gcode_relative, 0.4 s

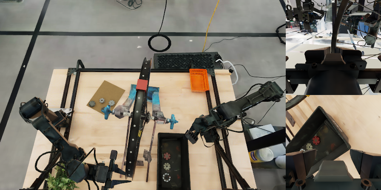R -93 -237 148, -17 45 -88, 67 -61 -44, 66. L -297 44 295, -15 -99 -2, 99 -15 -1, 11. Camera -290 -5 1033, 42 0 -91, 0 -100 1

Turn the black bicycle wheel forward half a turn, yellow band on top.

T1 G91 G1 X91.4 Y12.1 Z16.7 A12.3 B9.1 C-14.5 S66.0
T2 G91 G1 X31.8 Y-4.2 Z108.3 A4.5 B26.7 C0.5 S7.6
